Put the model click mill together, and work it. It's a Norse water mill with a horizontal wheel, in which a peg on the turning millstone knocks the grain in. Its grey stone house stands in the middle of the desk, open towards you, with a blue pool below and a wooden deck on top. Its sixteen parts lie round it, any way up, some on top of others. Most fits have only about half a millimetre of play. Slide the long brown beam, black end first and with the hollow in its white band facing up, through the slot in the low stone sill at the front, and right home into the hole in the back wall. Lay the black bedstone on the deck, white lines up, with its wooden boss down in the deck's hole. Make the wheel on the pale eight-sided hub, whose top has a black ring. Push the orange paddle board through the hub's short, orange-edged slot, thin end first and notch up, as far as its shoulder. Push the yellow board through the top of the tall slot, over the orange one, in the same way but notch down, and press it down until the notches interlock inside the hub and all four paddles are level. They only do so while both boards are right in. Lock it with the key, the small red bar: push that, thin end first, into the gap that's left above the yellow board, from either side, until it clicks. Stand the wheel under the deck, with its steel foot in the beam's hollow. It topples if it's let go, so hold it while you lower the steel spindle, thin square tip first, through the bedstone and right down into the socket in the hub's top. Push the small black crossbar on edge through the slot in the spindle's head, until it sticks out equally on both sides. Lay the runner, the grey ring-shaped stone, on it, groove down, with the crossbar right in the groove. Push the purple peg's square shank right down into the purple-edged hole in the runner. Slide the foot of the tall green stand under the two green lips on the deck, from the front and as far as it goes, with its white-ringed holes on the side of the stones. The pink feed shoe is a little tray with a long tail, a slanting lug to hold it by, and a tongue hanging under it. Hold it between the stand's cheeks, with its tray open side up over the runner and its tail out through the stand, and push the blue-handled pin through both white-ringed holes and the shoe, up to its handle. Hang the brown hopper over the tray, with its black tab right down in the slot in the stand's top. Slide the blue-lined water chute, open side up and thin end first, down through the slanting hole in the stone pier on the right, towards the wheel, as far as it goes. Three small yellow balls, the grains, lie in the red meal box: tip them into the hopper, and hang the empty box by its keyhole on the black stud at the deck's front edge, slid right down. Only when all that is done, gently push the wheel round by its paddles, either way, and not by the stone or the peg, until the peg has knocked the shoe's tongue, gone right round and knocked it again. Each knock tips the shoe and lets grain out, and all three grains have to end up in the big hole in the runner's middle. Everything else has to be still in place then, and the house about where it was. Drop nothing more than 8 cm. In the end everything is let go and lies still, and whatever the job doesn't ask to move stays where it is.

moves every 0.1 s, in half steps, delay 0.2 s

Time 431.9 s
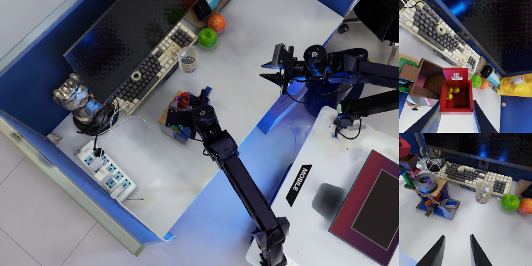C574 R545764378413546519522501598028 L486762352461553575522426564034

L493486510512498505490
L493486507512500505490
L492478506510498507490
L495476506509498505490
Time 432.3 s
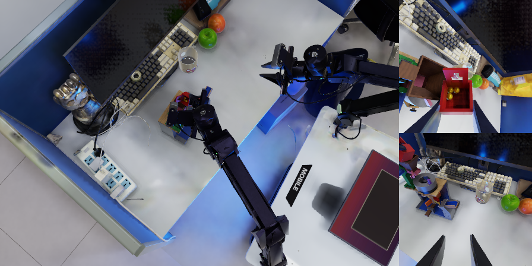C574 R545764378413546519522501598028 L487764353461553575522426563034

L495478506507498504490
L493478505507498504490
L493476505507498504490
L493478505507500504490
L496482504506500503490
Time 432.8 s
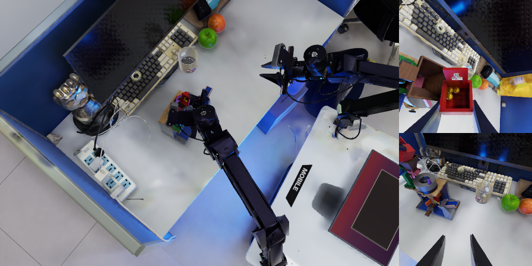C574 R545764378413546519522501598028 L486764353460552576523426563034

L500490503
L499494501
hold
hold
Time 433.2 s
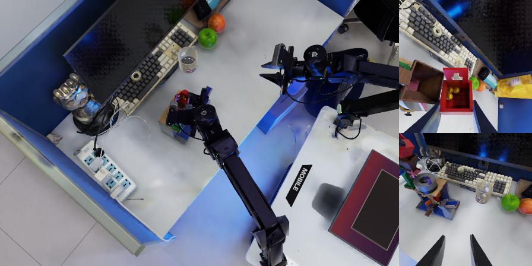C574 R545764378413546519522501598028 L486762354459550577523424561034

hold
hold
L499502499512500489490
L496504496523500478490
L496504496528502472490
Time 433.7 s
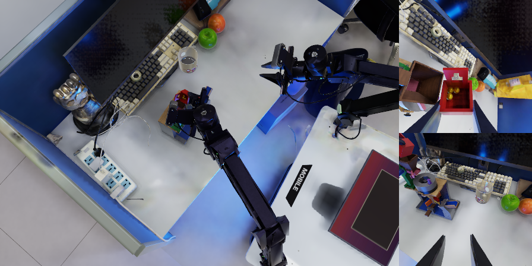C574 R545764378413546519522501598028 L486762354459549577523423560034

L500498497531502472490
L503496500531504472490
L504494501533504470490
L506492500531504469490
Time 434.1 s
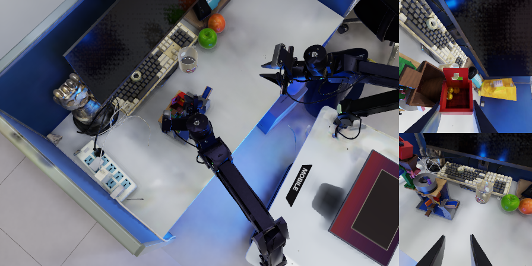C574 R545764378413546519522501598028 L484763352466542584508412547034

L503492497531502469490
L501490496531502472490
L501492499531504472490
L501490499531504469490
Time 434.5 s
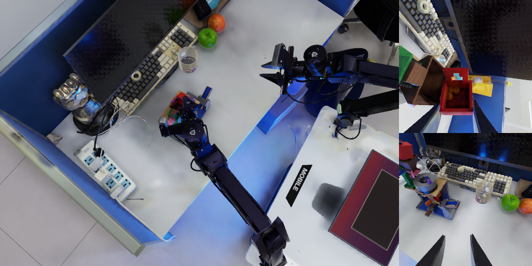C574 R545764378413546519522501598028 L484763352473531591490405529034

L501490499531504469490
L503492497531504469490
L501492496530504470490
L500492497530504470490
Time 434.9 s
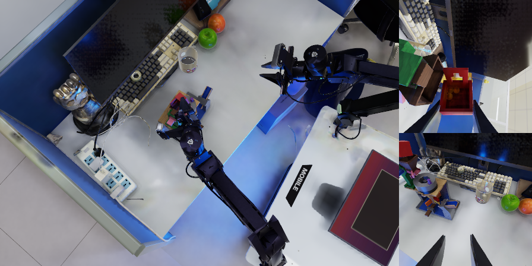C574 R545764378413546519522501598028 L483762351478517596472405510034

L500492497528502469490
L501496499519502479490
L503500500508502491490
L503504500
